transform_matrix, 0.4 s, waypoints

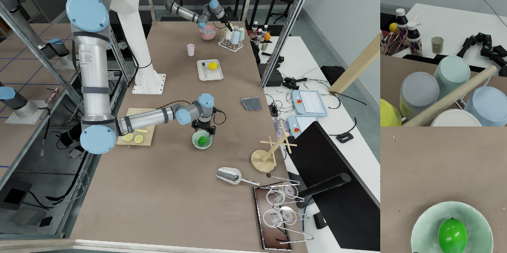R 480 -592 119, 0 0 -100, 93 -36 0, 88. L 743 611 189, 64 10 -76, 21 -98 4, 64. Camera 448 -1142 1009, -5 56 -83, 100 5 -3
right matrix: 0.355 0.935 0.001 0.480 0.935 -0.355 -0.001 -0.592 0.000 0.001 -1.000 0.119; gripper: 0.088
left matrix: 0.738 0.209 0.642 0.743 0.187 -0.977 0.102 0.611 0.649 0.045 -0.760 0.189; gripper: 0.064

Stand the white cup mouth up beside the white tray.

right matrix: 0.354 0.935 0.003 0.480 0.935 -0.354 -0.001 -0.591 0.000 0.003 -1.000 0.119
left matrix: 0.827 0.187 0.530 0.735 0.168 -0.982 0.084 0.604 0.536 0.019 -0.844 0.278; gripper: 0.023
